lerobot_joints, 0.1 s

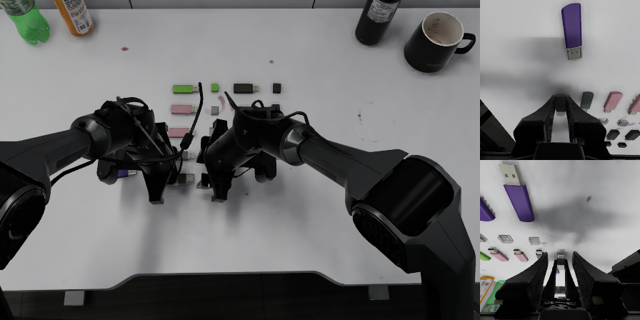R joints 43 125 -79 30 37 109, 298 47 36, 0 42 -91, -100 0 -1, 42. L joints -28 113 -62 -14 39 -107, 295 111 21, -2 -18 -98, 100 0 -2, 18. Camera 0 -1 852, 37 -2 -93, 0 -100 2
{"right_j1.pos": 42.9, "right_j2.pos": 124.6, "right_j3.pos": -79.1, "right_j4.pos": 30.3, "right_j5.pos": 37.5, "right_j6.pos": 109.0, "right_grip.pos": 42, "left_j1.pos": -27.5, "left_j2.pos": 112.9, "left_j3.pos": -61.8, "left_j4.pos": -14.5, "left_j5.pos": 39.1, "left_j6.pos": -106.8, "left_grip.pos": 18}

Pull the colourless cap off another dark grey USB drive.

{"right_j1.pos": 43.7, "right_j2.pos": 126.9, "right_j3.pos": -80.5, "right_j4.pos": 30.7, "right_j5.pos": 36.7, "right_j6.pos": 109.7, "right_grip.pos": 42, "left_j1.pos": -27.6, "left_j2.pos": 112.7, "left_j3.pos": -61.3, "left_j4.pos": -14.3, "left_j5.pos": 38.1, "left_j6.pos": -106.4, "left_grip.pos": 5}
